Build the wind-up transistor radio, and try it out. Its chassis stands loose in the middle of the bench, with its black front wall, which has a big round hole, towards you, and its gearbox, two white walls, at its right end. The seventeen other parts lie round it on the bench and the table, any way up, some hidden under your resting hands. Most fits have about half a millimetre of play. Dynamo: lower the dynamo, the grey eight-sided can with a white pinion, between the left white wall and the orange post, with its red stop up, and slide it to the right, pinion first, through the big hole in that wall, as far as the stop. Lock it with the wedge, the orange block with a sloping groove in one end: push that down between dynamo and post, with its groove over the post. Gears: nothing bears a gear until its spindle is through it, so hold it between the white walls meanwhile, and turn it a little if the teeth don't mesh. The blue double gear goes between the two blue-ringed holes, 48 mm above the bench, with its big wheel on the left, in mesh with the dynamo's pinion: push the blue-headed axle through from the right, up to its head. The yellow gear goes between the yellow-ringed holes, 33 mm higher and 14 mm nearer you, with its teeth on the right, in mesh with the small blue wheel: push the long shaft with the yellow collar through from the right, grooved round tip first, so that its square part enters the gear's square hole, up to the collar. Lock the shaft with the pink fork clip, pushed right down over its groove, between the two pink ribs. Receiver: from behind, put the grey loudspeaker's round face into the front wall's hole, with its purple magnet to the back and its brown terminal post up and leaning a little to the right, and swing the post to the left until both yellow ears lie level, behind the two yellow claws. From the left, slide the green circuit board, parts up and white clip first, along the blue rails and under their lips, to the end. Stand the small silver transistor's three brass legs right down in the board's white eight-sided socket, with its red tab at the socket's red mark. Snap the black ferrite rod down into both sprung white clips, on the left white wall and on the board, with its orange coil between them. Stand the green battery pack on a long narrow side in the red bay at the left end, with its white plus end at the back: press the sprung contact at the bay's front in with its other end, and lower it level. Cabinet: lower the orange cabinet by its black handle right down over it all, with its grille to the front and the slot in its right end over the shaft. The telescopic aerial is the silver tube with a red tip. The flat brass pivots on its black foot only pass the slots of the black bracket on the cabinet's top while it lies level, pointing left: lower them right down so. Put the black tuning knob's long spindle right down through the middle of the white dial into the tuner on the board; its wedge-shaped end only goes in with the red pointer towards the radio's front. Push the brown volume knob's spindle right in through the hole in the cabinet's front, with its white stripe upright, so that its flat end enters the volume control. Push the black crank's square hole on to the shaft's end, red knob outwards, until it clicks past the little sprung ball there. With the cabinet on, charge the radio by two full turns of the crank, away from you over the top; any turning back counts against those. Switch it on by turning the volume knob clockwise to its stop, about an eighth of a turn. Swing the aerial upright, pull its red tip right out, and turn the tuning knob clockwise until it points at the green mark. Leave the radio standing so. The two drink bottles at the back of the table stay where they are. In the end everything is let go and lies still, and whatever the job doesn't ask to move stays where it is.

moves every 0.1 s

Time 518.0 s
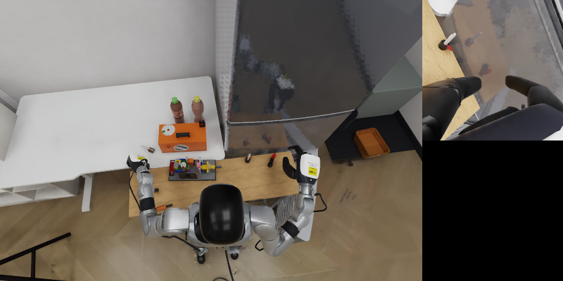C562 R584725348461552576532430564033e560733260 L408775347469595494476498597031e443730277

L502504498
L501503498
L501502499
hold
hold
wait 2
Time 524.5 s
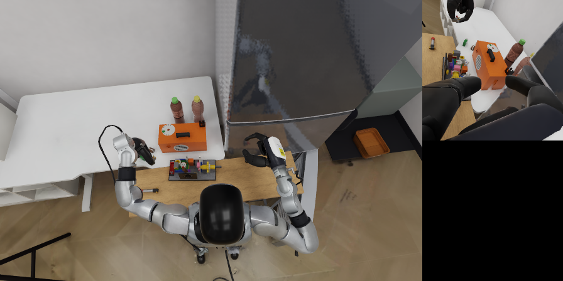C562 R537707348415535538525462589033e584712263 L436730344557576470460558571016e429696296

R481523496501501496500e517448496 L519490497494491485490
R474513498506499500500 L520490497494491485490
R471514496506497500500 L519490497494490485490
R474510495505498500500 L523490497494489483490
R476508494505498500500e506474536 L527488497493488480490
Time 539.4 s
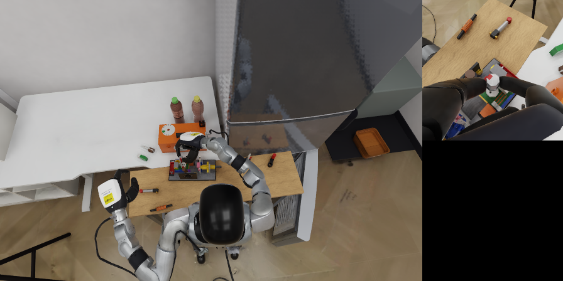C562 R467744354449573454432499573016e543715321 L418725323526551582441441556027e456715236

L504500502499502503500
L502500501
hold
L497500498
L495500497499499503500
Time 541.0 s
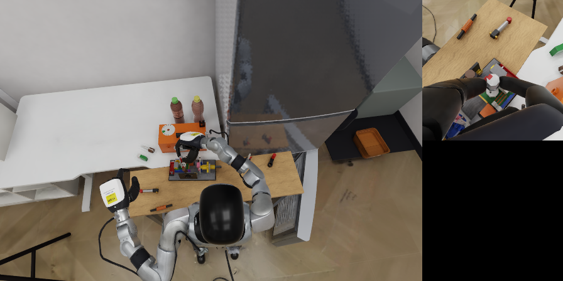C562 R467744354449573454432499573016e543715321 L418725324520550584448433553027e457717237

L502501501502499506500
L502502500
hold
L502500501
L502500501
L502500501
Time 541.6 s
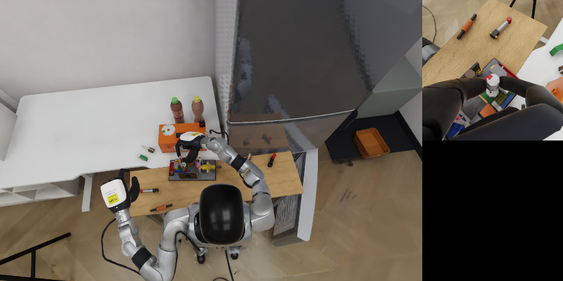C562 R467744354449573454432499573016e543715321 L418725324518551584450431552027e458718237

hold
hold
hold
hold
R499508499501501501490
R499516498502502502490
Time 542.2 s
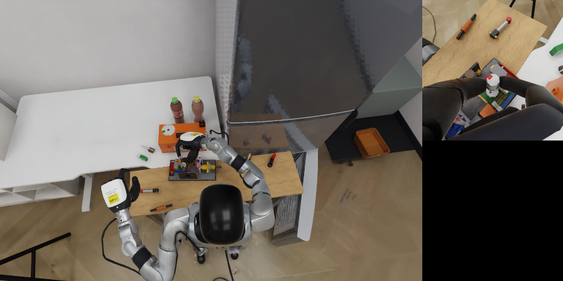C562 R467745354448572454432498574016e544716321 L419725324518550584450431552027e458718237

R499521497503503503490
R498520496504502502490
R498515497504501502490
R498512497503500501490
R498511496502500501490
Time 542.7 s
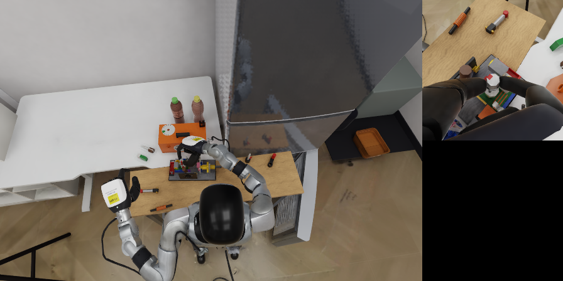C562 R467752353444572458435494576016e545721317 L419725324518550584450431552027e458718237

R498511496502500501490
R499512497
R498511497
R499509497
R500506498500500500490
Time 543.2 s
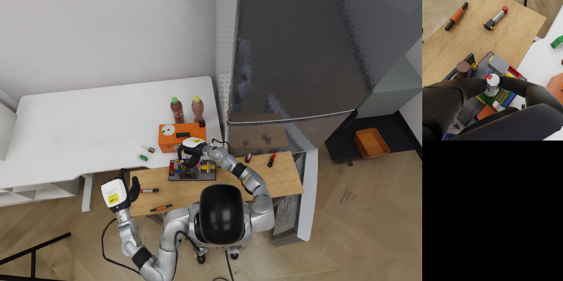C562 R467755353443572460436492576016e545722316 L419725324518550584450431552027e458718237

R501504499
R501504499
R500504499
R500503499
R500502498
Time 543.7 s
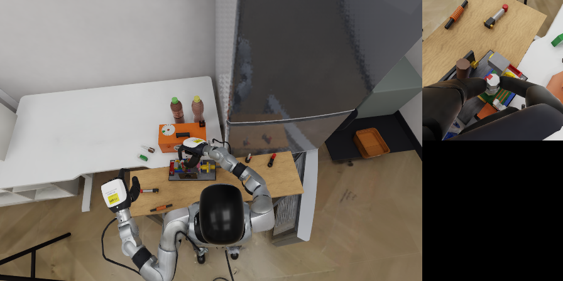C562 R468756353443572460436492576016e545722316 L419725324518550584450431552027e458718237

R499501498
R498501498
R498501498
R499501498
R500502498
R500501498
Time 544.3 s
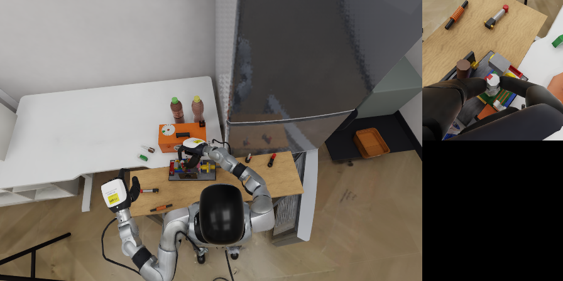C562 R467756353443572460436492576016e545722316 L419725324518550584450431552027e458718237

hold
hold
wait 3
R500501502
R500501502501500500490
R500503502
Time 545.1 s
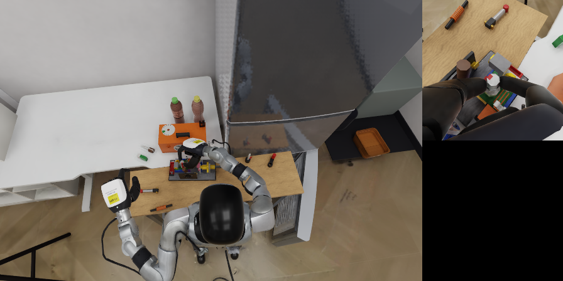C562 R467756353443572460436492576016e545722316 L419725324518550584450431552027e458718237

R500502501
R500504501
R500504500
R500504500
R500504500
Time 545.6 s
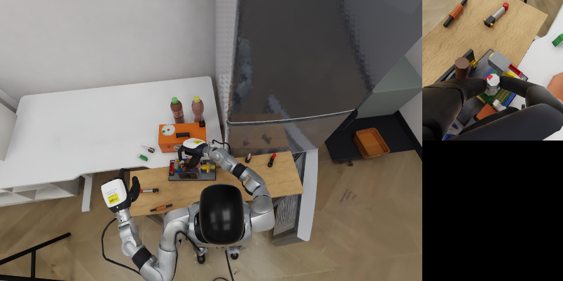C562 R467757353443572460436491576016e545722316 L419725324518550584450431552027e458718237

R500504500
R500505500
R499505499
R499505499
R499505499
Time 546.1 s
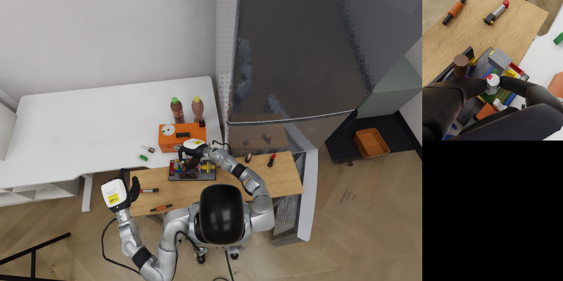C562 R467759353443572461436491576016e545723315 L419725324518550584450431552027e458718237

R500505499
R500505499
R500504500
R500504500
R500503500
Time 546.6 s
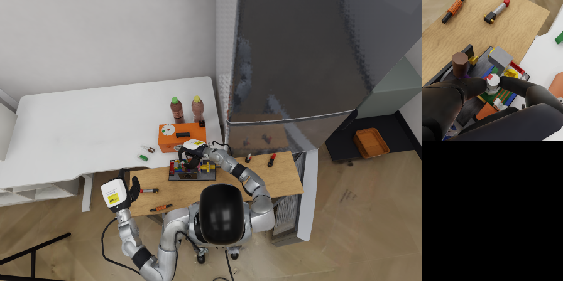C562 R467760353443572460436491576016e545723315 L419725324518550584450431552028e458718237

hold
hold
hold
R500502500
R501502499
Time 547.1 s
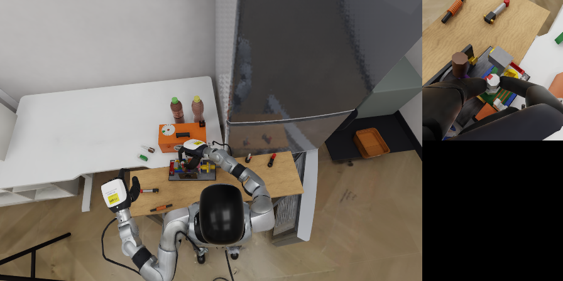C562 R467760353443572460435491576016e545723315 L419725324518550584450431552028e458718237

R501502499
R501502499
R501502499
R501502499
R501502499
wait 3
R501501499500500500517 L502496499495503500506
R501501499500500500517 L503491498490505500506
R501500499500500500513 L509501497485508499505
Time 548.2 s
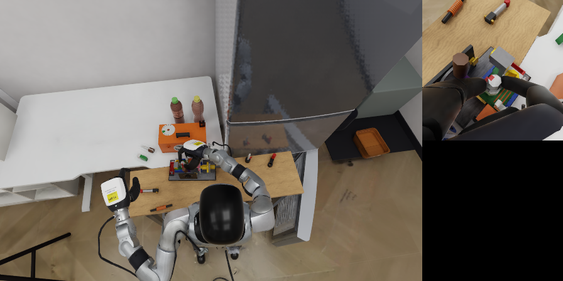C562 R467761353443572460436490576019e545723315 L420724323522558579452436560029e456715236

R501499501500500500505 L513514496484509498500
R501495501 L515528492484509498500
R500491501 L516533489485508498500
R500489501 L513533488486506498500
R500486503 L512534485486506499500
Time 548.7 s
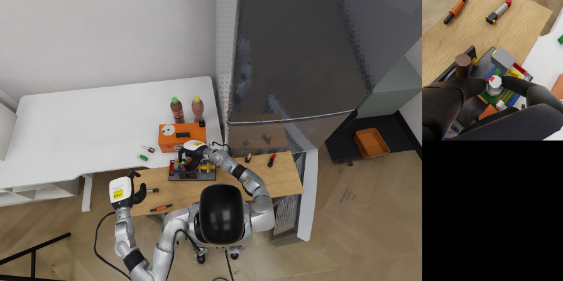C562 R468760352444572460435492576020e545723315 L427735320533572561459453578029e453709234

R499484503 L512535482486506499500
R499482504 L513537478486506498500
R498484504 L508526484490504499500
R497483504 L508525482490504499500
R496481504502500502500 L508527479489504499500
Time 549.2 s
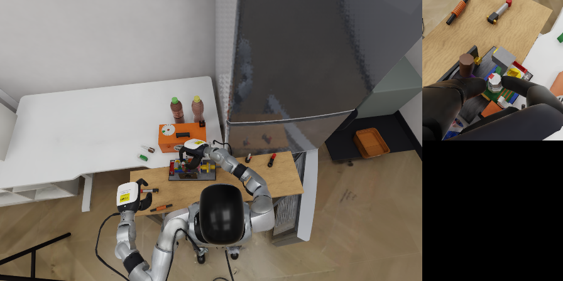C562 R469758353445573460436494576021e546723315 L432746313539580546464467587029e453707233

R496479504502500502500 L511533474487505498500
R495481503502500503500 L507526480490504499500
R497480503502501505500 L508526479489504499500
R498478504502502507500 L508529477488505499500
R498476503502503508500 L510534474486505498500
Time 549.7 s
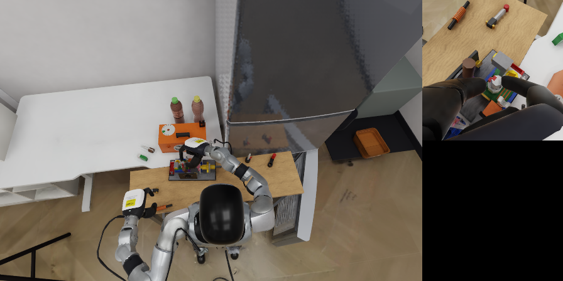C562 R470754353442572461437493578021e548723315 L436757304544585530470483594029e453706232

R506474502501507511500 L510536478486505498500
R514471502501511515500 L510537483486505498500
R524469501502515518500 L506525492492504499500
R530468502503516518500 L502512496496502500500
R521471502504511513500 L500504498
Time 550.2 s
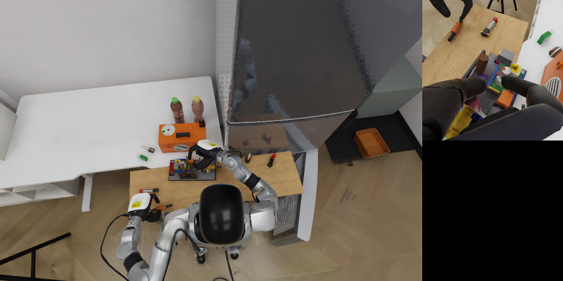C562 R480750351425559470455487588021e558729304 L439766300547587517476495597029e451707234

R523473504505511511500
R528476502505513511500
R529479501504513510500
R530476502505513509500
R532476502506513508500
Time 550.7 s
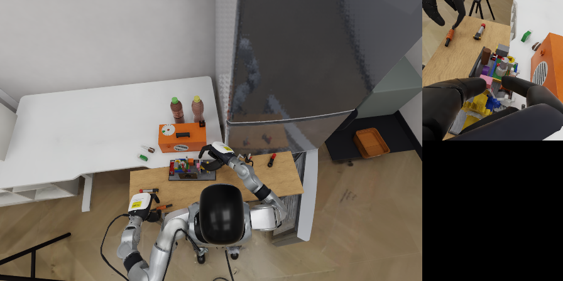C562 R492746349415550485474483595021e566731292 L440767300547587516476495597029e451707234

R534479501506513508500
R535478502507514507500e509500464
R536477501508514506500
R538477500508514505500
R540478502509514503500
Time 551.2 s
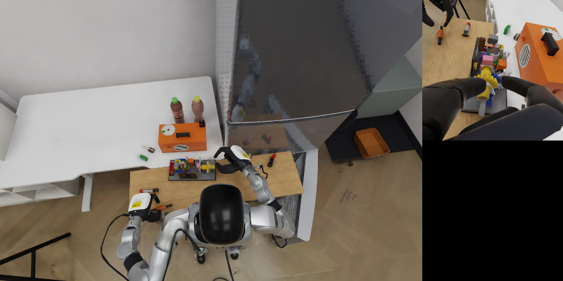C562 R509743348411544506497479598021e571730275 L440767300547587516476495597029e451707234

R539478501509514502500
R540479500508514501500
R527481501507509501500
R528482502508509500500
R532484501508510499500
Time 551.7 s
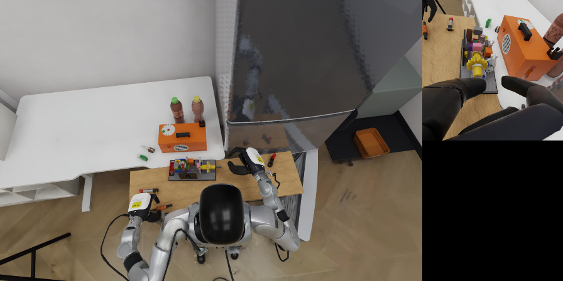C562 R524739348413543525515474596021e573727264 L439767300547587516476495597029e451707234

R540484499508513498500
R529484500507509498500
R529483501507509497500
R532485500507509496500
R540485499508511495500
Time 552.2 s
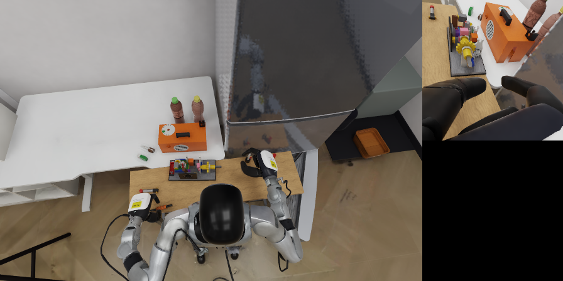C562 R539737347420545540528468591021e572723255 L439767300547587516476495597029e451707234

R531486500507508496500
R533487500507509495500
R536489500506510494500
R543488499507511493500
R534489500506508494500
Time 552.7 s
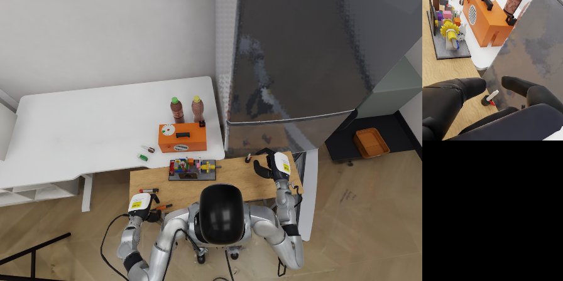C562 R554734347430548554537460584021e571720250 L439767300547587516476495597029e451707234

R535489499506508492500
R537489498506508491500
R544489498507510489500
R535490499506508491500
R536490498506507489500
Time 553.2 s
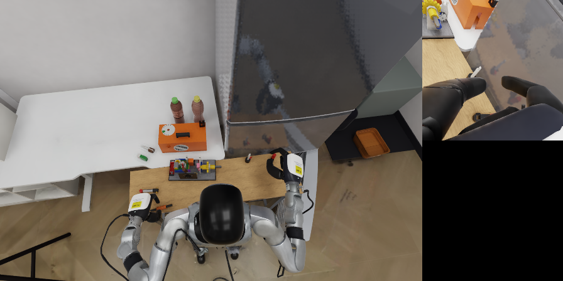C562 R568731347442550564542450576021e571718248 L439767300547587516476495597029e451707234

R537490497506506488500
R538490497506506487500
R531490498505505489500
R525490498505504489500
R521490498505503489500
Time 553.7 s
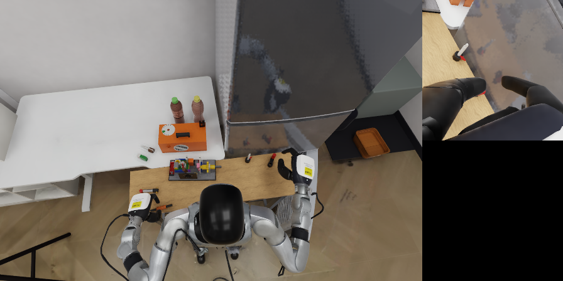C562 R580729347455554571539440570021e572718248 L439767300547587516476495597029e451707234

R519491498505502488500
R516491499505501490500
R514492499504501491500
R511492499504501494500
R506491500504501496500
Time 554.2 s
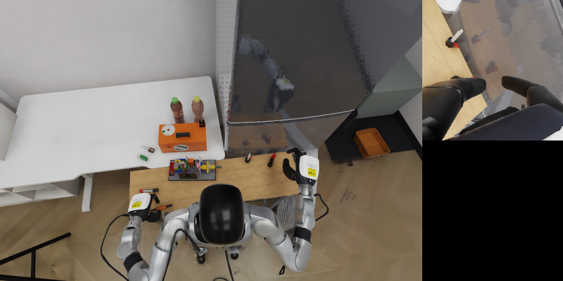C562 R584729347461556573533434567021e572718249 L439767300547587516476495597029e451707234

R502489502505500498500
R500487503505500499500
R499489502504500500500
R500492500
R500493499
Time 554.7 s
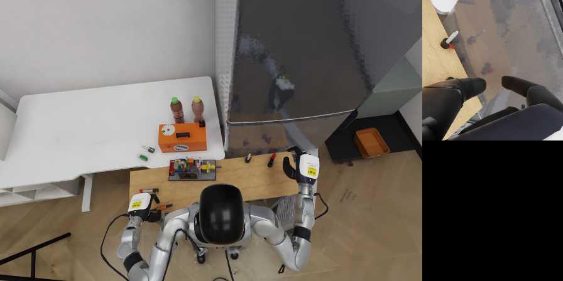C562 R584727348461553575533432565021e572718250 L439767300547587516476495597029e451707234

R500493499
R501494499
R501494499
R502495499
R502496499
